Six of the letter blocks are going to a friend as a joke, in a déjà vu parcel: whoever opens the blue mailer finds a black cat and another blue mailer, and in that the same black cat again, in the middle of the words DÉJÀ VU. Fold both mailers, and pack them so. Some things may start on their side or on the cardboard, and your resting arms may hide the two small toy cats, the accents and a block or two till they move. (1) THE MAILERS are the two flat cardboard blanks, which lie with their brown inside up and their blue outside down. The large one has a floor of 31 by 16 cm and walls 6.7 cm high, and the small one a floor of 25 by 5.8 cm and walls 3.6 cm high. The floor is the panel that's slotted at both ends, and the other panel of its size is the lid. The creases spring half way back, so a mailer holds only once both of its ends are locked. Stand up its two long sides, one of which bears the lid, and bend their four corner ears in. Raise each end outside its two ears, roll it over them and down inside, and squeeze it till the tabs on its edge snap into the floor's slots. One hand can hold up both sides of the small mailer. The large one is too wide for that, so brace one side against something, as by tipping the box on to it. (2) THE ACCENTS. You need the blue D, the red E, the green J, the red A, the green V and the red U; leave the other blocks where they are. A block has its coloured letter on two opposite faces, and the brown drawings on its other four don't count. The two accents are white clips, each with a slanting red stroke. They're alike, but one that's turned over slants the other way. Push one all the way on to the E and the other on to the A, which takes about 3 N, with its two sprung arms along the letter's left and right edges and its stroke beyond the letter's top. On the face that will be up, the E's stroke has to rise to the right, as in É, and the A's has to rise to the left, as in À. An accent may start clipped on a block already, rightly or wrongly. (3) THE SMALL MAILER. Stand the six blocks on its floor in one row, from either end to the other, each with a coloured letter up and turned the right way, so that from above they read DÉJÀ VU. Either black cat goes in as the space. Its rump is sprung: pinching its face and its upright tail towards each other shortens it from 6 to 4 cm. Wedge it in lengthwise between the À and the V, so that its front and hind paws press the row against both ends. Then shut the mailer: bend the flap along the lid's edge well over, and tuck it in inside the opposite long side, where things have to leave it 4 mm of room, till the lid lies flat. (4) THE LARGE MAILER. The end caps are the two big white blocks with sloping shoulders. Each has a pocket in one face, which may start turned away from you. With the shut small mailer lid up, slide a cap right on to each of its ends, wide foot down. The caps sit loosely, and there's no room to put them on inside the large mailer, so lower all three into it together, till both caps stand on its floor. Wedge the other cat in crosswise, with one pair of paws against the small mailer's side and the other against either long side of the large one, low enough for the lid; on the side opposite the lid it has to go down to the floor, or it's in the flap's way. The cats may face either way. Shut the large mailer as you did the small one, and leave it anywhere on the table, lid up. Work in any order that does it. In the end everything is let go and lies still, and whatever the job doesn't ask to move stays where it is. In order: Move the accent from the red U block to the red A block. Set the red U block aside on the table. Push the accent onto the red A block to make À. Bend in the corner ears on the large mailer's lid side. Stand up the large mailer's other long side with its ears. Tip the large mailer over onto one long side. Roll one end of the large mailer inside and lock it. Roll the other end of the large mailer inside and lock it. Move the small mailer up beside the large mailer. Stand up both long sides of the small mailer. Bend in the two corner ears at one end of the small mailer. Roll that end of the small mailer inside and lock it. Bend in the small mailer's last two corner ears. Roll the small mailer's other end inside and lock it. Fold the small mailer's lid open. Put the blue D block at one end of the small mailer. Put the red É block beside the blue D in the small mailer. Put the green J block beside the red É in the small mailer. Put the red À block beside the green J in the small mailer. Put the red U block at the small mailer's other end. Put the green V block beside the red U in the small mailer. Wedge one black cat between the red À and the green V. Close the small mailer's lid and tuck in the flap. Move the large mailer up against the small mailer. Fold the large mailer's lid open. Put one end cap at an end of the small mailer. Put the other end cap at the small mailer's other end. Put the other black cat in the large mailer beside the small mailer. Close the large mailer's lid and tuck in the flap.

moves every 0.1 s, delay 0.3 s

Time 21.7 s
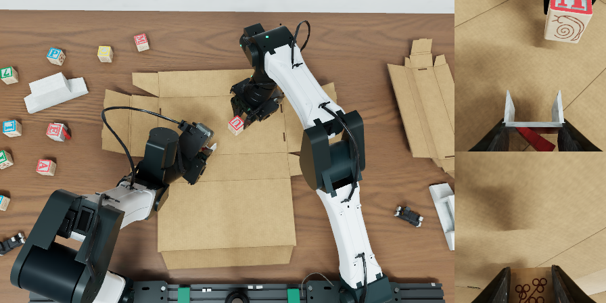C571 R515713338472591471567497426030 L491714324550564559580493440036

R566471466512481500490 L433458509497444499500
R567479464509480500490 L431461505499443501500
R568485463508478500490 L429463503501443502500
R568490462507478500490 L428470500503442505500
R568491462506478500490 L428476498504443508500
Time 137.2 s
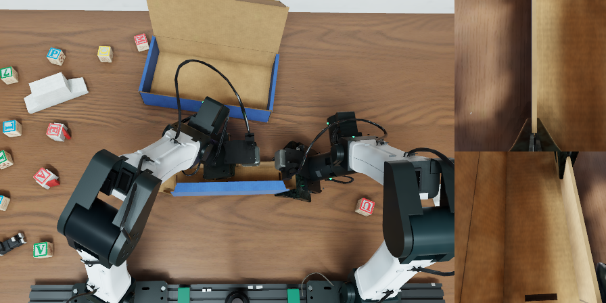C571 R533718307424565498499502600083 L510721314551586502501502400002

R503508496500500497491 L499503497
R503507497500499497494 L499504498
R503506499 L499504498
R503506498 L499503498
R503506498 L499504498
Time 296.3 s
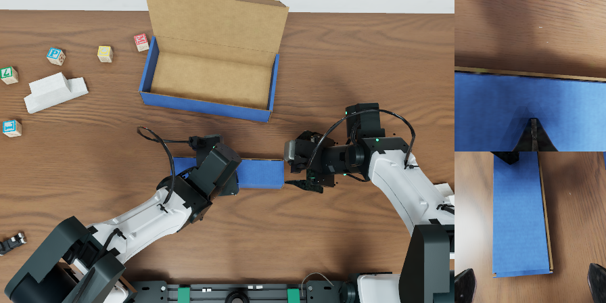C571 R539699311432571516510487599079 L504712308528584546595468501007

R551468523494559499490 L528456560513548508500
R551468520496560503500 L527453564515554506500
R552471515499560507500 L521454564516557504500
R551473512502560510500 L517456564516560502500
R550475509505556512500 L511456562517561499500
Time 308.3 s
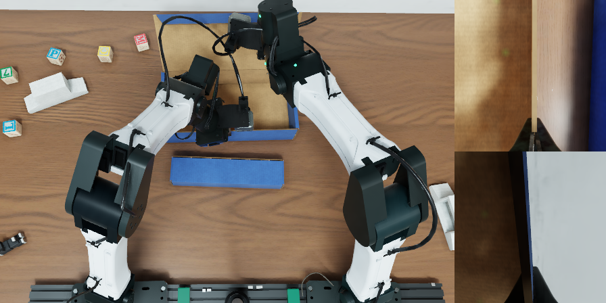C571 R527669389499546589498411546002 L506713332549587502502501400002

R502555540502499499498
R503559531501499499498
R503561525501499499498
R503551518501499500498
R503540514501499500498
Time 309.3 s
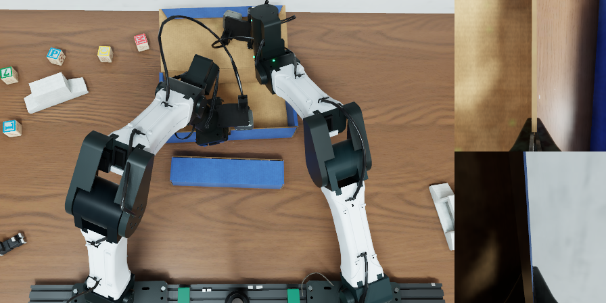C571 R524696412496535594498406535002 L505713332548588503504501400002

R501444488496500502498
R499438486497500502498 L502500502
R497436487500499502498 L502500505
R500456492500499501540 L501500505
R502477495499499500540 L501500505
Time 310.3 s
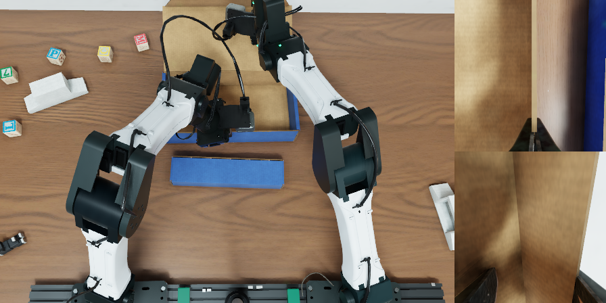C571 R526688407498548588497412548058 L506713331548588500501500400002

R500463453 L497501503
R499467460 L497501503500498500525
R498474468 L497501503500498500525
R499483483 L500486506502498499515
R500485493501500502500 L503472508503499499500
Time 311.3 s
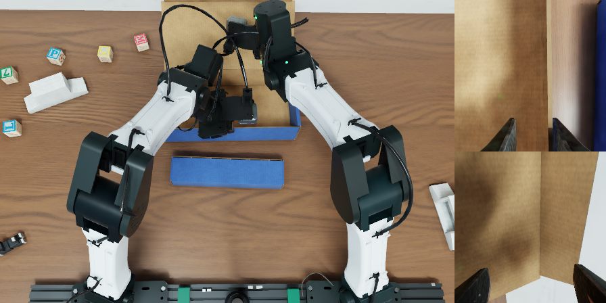C571 R526679391498548588496412548059 L507707334548588502500503400026

R501486497 L499478496
R501486497 L499484496
R501486497502500502500 L499486495
R501487498 L499486495
R501494499 L499486495
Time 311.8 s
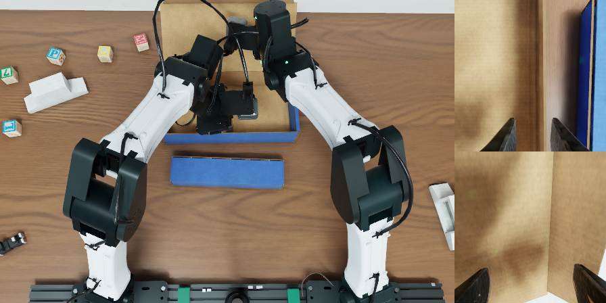C571 R527679391498549587496413549059 L506700333546589501500501400026

R501502499 L499488496
R500506500 L500492497
R500506500 L500499497
R500505500 L501503497
R500505500 L501503497
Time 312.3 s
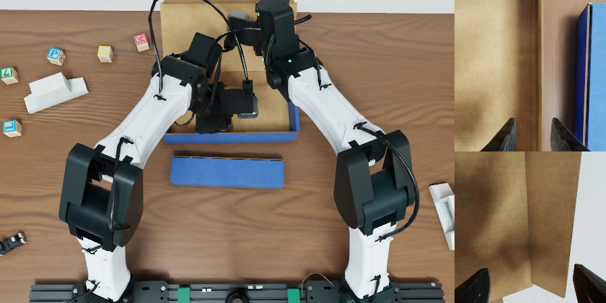C571 R527674390498546589498411546059 L506696333547588503501503400026

R500505500 L501503497
R500504500 L500503498
R500503500 L500503498
R499503500 L500503498
R499503501 L499503498
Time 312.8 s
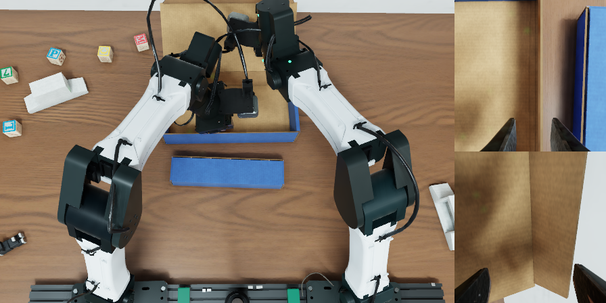C571 R527674390498547588497412547059 L506696332548588502501502400026

R500502501 L499503498
R500502501 L499503498
R500502501 L499502499
R499502501
R499502501
R499502500
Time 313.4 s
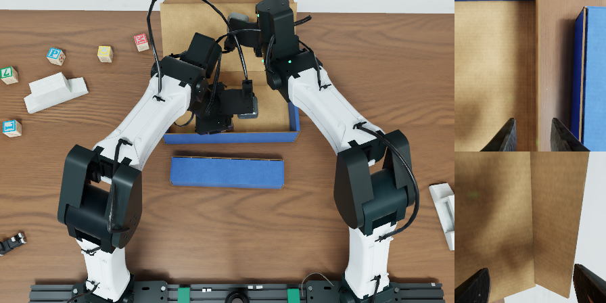C571 R527674390498547588497412547059 L506696332548588502501501400026

R500502501
R500502501
hold
R518502502498505504534 L485506513497490502540
R538503504497511509534 L469511526494480505540
R558504502495518515516 L450510542492468507540
R575503500493523519500 L438509555493460509529
R582502492492526521500 L431505558494456509516
R581494488494527522500 L427503555494455509500
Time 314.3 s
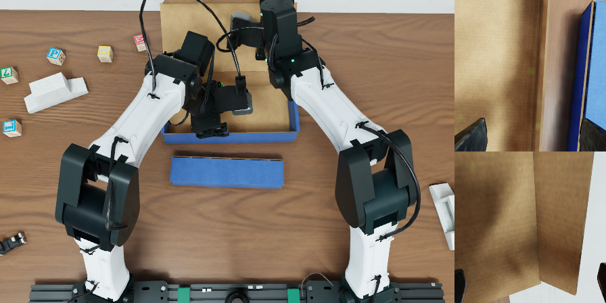C571 R533677391501550587506413550092 L499697336546589503516496401077

R577488482496528523500 L423503549494455509500
R576485479498529523500 L419505545494455508500
R574486474499530522500 L416506538494455508500
R573489470498531522500 L414505534494456508500
R571492464498532522500 L412505527495456508500
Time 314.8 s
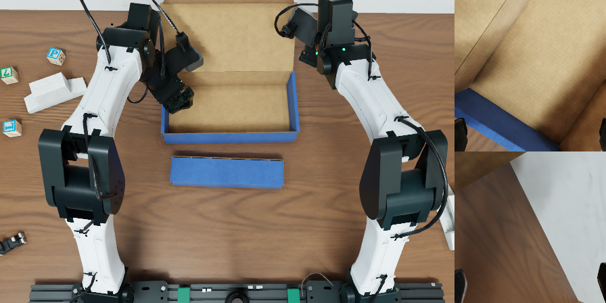C571 R565684387517565574540427555092 L474697354534593516562491422093

R569492461499533522500 L411505523496456508500
R566492456500535522500 L409505515496456507500
R564492453501536521500 L408505510496456507500
R559493449502537521500 L408505503496456507500
R556494446502539520500 L408505499497456508500
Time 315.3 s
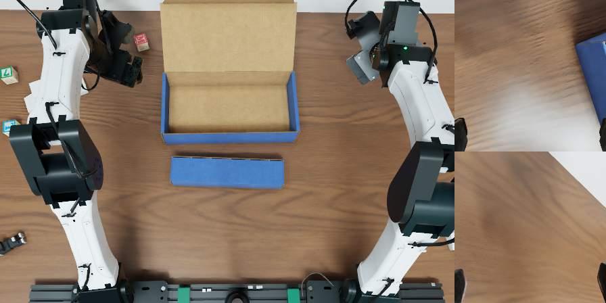C571 R596687373527577557576447536092 L441697364517596522595491469093

R551495441502540520500 L415505495497460508500
R548495439502542520500 L422505492497463507500
R543496435502544520500 L445515490496474506500
R540497434502545519500 L464525488494483504500
R533498431502546518500 L481522491495492503500
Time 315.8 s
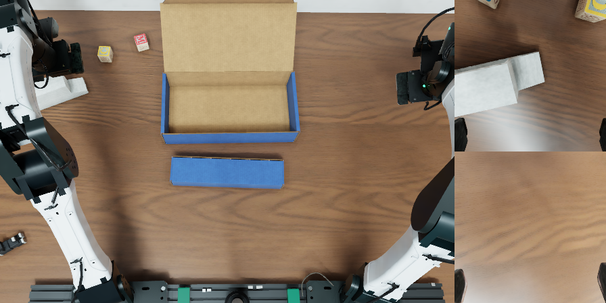C571 R623691347530589534595473488092 L405697363499598521596495527093

R528499431502546517500 L490516497498497503500
R520499430502547516500 L494507505501500505500
R516499432502547515500 L496497510503500506500
R509500433501547514500 L494492509503500506500
R505500434501547514500 L495492507503500505500
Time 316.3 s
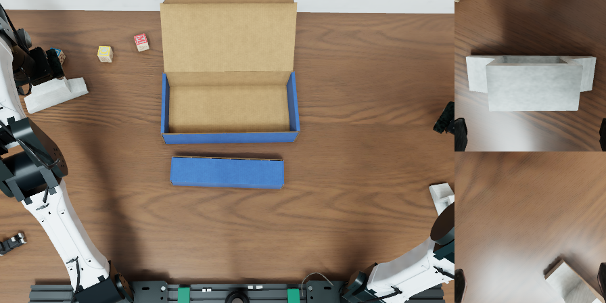C571 R637695317520597513576493435092 L397702360497598517592496540093

R500500441500543512500 L495492507503500505500
R497499447500539510500 L495492507502500505500
R494503464499526507500 L495492506502500505500
R492506475499515505500 L495492507502500505500
R494507488500506502500 L495494505502500505500
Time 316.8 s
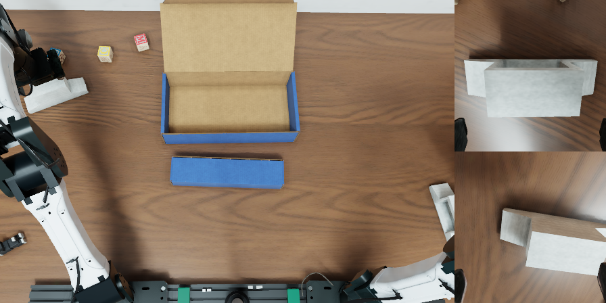C571 R640698292506600501532499405092 L397702361496598518592496540093

R497507494 L496495504501500504500
R501502497 L497498502
R501499497 L498498501
R501497497
R502497497 L501505497
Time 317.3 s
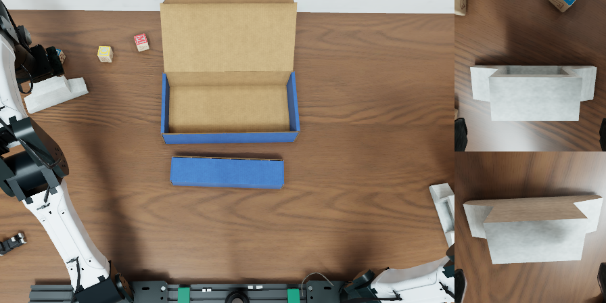C571 R637702284499600498517499401092 L396700363492598520592499539093

R502497497 L501505498
R502497497 L501505498
R501497497 L501505499
R501496499 L501505499
R501496500 L501505499
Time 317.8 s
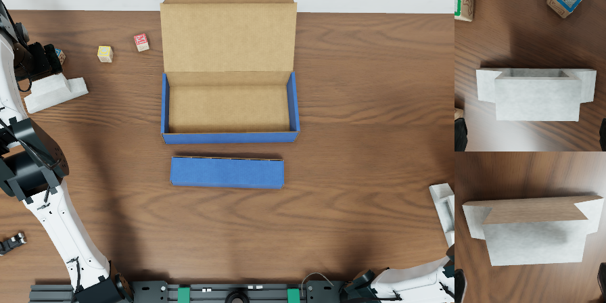C571 R637702284499600499516499401092 L395699363491597521592500539093

R501498500 L501505499
L501504499
L501504499
L501504499
L501504499
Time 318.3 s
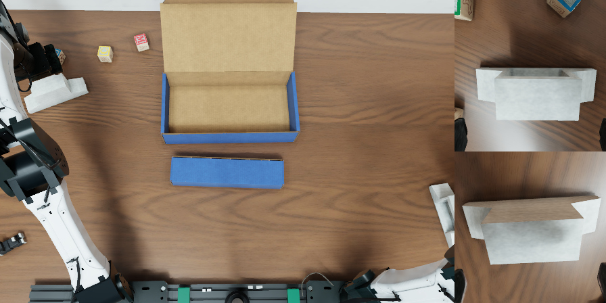C571 R637701284500600499515499401092 L395699363491597521592500539093

L501504499
L501504499
L501503500
L500502500
hold
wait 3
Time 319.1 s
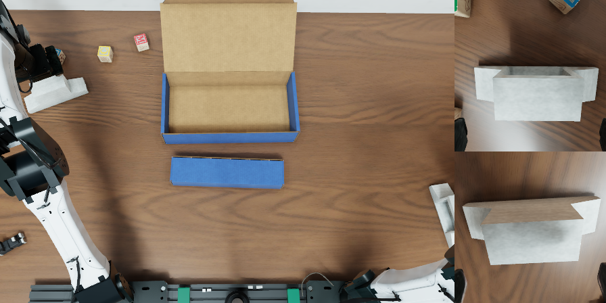C571 R637701284500600499515499401092 L395700362492598520592500539093

L504509502499501499500
L507519503498501499500
L505519504499501499500
L501514505501500500500
L498504504
L497499502
L498496501
L498496502
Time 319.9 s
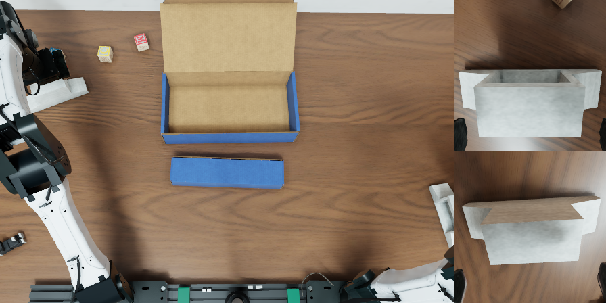C571 R637701284500600499515499401092 L397706363492598519592500538093

L498496502
L498495502
L498496502
L498496501
L498496501
L499496500
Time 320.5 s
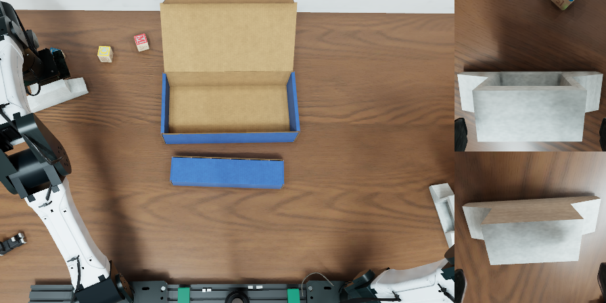C571 R637701284500600499515499401092 L397707364492598519592500539093

L499496500
L499496500
L499497500
L499497500
L500497500
L500497500
L500497500
L500497500
L500497500
L500497500
L500497500
R498507498 L501504499
R497514496499499501500 L501511498500499500500
R496519496 L501513499
R498521498 L499511502
R499522500 L498507505
R498524500 L498508504
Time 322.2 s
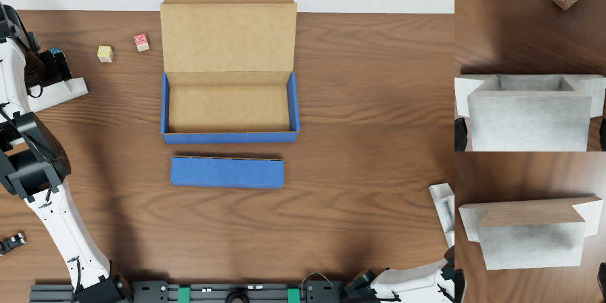C571 R637704283500600500515500401092 L397710363492598519592500539093

R499523500498499503500 L498508503
R498523499498500504500 L498507503
R498519501498499503500 L498508503
R498516502498499503500 L499508503
R497513501498498503500 L499507503
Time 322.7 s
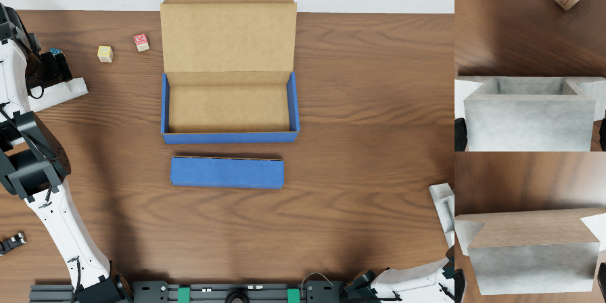C571 R638710284503600501515501401092 L397710364492598520592500539093

R496512500497498503500 L499507503
R496511500497499503500 L499508502
R496511500498499503500 L500508500
R496511500498499504500 L500506500
R496509500498499503500
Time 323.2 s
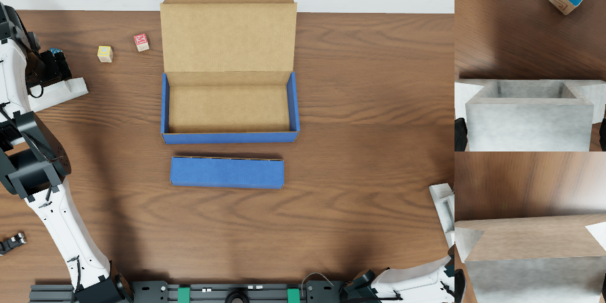C571 R639711284503600502515501401092 L396710365492598521592500539093

R498505501
hold
hold
hold
hold
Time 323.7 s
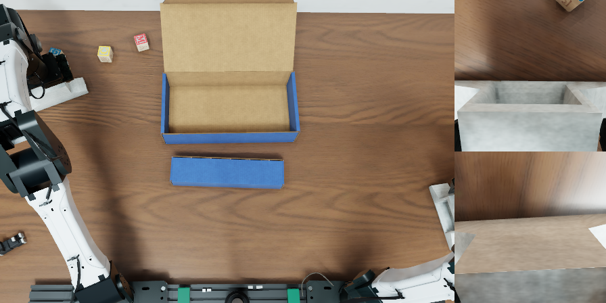C571 R638714284500600500515500401092 L396712365492598520592500540093

R500499501500499500476 L500499500501501500476
R500499501500499500476 L500499500501501500476
R504483507502499497488 L498481504503501502489
R508466514505499494489 L497464508505500503489
R494466523504502494489 L498451509505501503490
R479470529504506495490 L500450508505502502490
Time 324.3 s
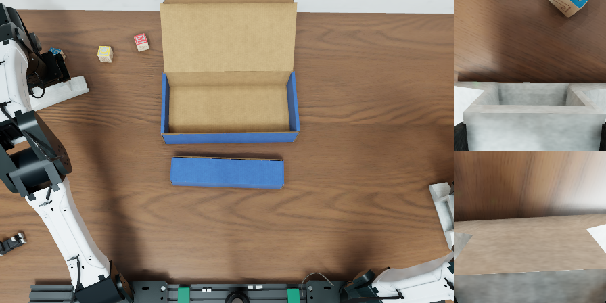C571 R638714284500600500515500401081 L396712366491597521592500540081

R460470541504509497490 L516469493499512501490
R452469549505513496490 L531487481493522499490
R443467550506513496490 L551491473491536500490
R438466548507514496490 L563475475496546501490
R433466539507514497490 L569462476502552502490
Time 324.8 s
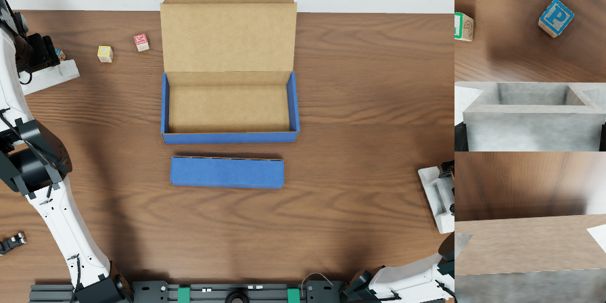C571 R625707296500600499517499401081 L397699365491597521594501534081

R430467533507514498490 L570460475505554501490
R427468524507515499490 L568469465504554501490
R425467519507515500490 L565478459502554500490
R423469509507515501490 L563486452501554500490
R421470503507515502490 L561489450503554499490
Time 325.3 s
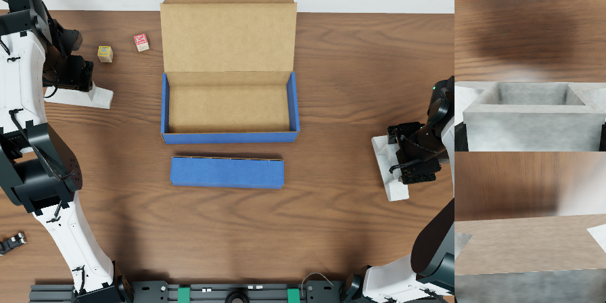C571 R593699312501600500513500401081 L423693353502599516597502476081

R426478489504515502490 L557490445504555498490
R430486481502515501490 L554490442505555497490
R450501480500512500490 L550491439506554497490
R466515480498509499490 L548493437506554496490
R487533483497506499490 L541495439505550496490
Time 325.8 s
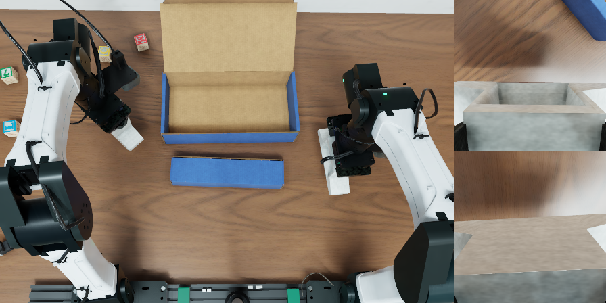C571 R559693310500600500508500400081 L445692331512599509562500421081

R498544490498503499490 L535498443505545495490
R497543494498502499490 L525511454502532496490
R492536497499503499490 L517523463499520496490
R492524500 L511539476496510497490
R496517500501502500490 L508549481494504498490
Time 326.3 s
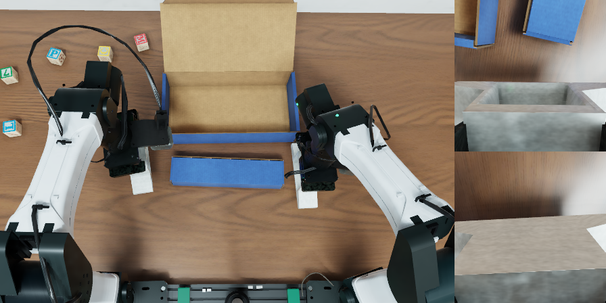C571 R550706305500600498505498400081 L458692309519598504509502400081

R501510500 L512543488496502498490
R503505501501502499490 L515537490496501498490
R503502500 L513524494498501497490
R503502500 L509518495499501497490
R503502499 L506512493
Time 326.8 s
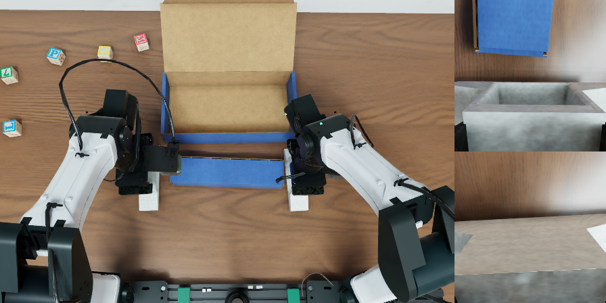C571 R547713306500600499505499400081 L461706306519598501502501400081

R503501499 L505508490498501498490
R503501499 L505505490498501498490
R503502499 L505504490498501498490
R503501500 L505504491498500498490
R503500500 L505504491498500498490
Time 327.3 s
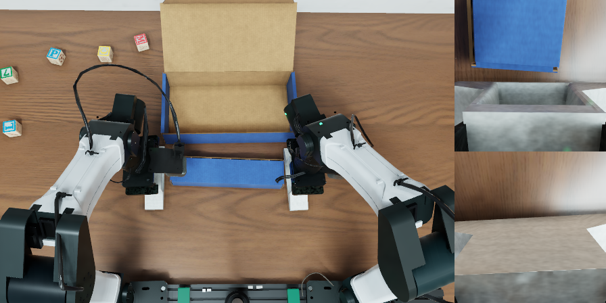C571 R547713306500600499505499400081 L462711307520598503501502400081

R502499501 L504503491498500498490
R502499501 L504503491498500498490
R502499501 L504503492498501498490
R502499501 L503503494
L501503496
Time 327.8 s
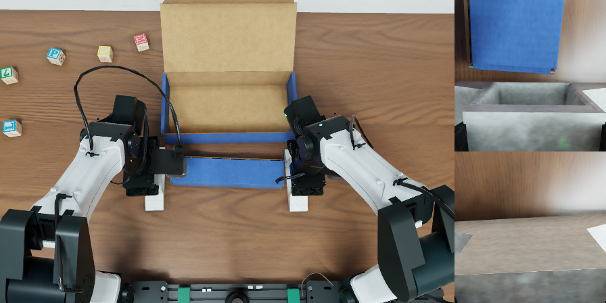C571 R547713306500600499503499400081 L463711306520598503502503400081

L500503497
L500502497
L500502497
L500502497
L500502497
L500502497
L500502497
L500502497
L500502497
L500502497
R499499500500500501514 L500502497
R499499500500500501514 L500502497
R497478509504500502510 L500502497
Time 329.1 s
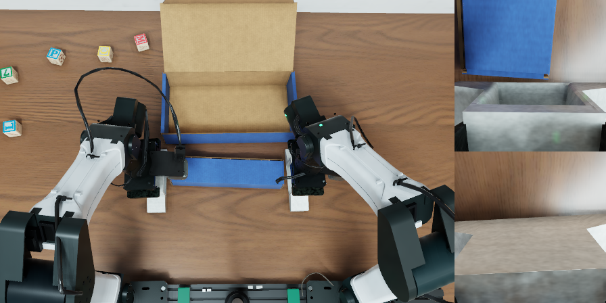C571 R548714306501600499503499400081 L463712305521598502502502400081

R496457517508501504500 L500502497
R495443518509500504500 L500502497
R496439517508500503500 L500502497
R496459506503491502500 L500502497
R494477500500481501500 L500502497
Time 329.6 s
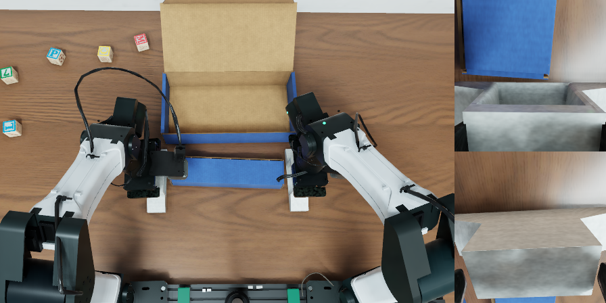C571 R547704308499600504503504400092 L463712305521598502502502400081

R490491498499467500500 L500502497
R486495499500456502500 L500502497
R481497502501449503500 L500502497
R479499502501444503500 L500502497
R477500502501442503500 L500502497
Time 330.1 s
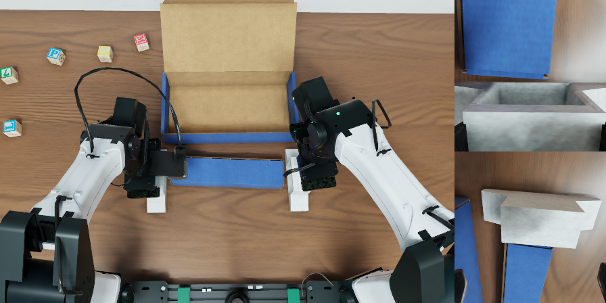C571 R546695308499600505526505403092 L463712305521598502502502400081

R477500504502442504500 L500502497
R476500505503442504500 L500502497
R476501506504441504500 L500502497
R475501506505441504500 L500502497
R475501506505441504500 L500502497
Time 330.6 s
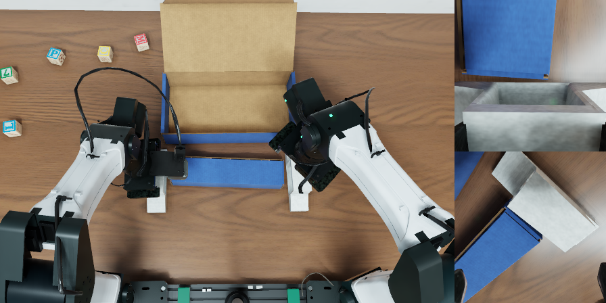C571 R541694307494600504580507440092 L463712305521598502501502400081

R475500505506441504500 L500502497
R474500505507441505500 L500502497
R474500505507441505500 L500502497
R475501504507441504500 L500502497
R476507500506441504500 L500502497
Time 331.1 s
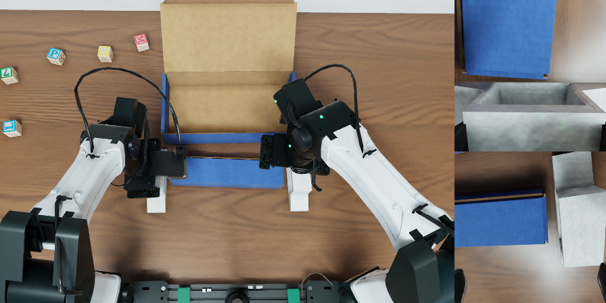C571 R535694308488599506599511506092 L463712305522598502501502400081

R478513497505442504500 L500502497
R478515497506442504500 L500502497
R478517496506442504500 L500502497
R479518494506442503500 L500502497
R479518494506442504500 L500502497
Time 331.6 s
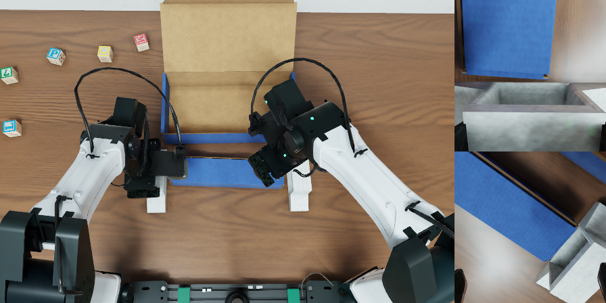C571 R528695310482598506572509569092 L463712305522598502502502400081

R481517494505449504500 L500502497
R482515494505455503500 L500502497
R486522493501470502500 L500502497
R490529492497482502500 L500502497
R493531493495492502500 L500502497
